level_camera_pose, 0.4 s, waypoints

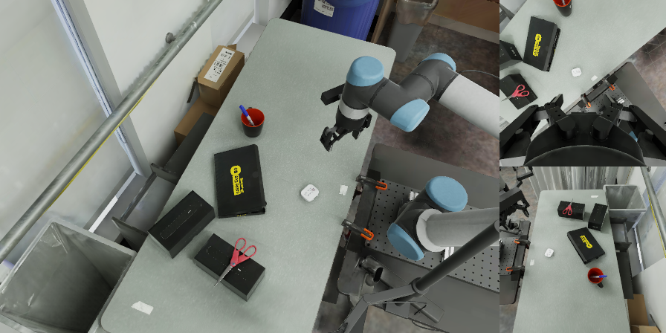R 267 950 657, 1 100 1, 89 -2 46, 85. Camera 1291, 0 86 52, 100 0 0
R567738414501600501589498546085

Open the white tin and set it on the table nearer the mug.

R563759415510599490584497554085
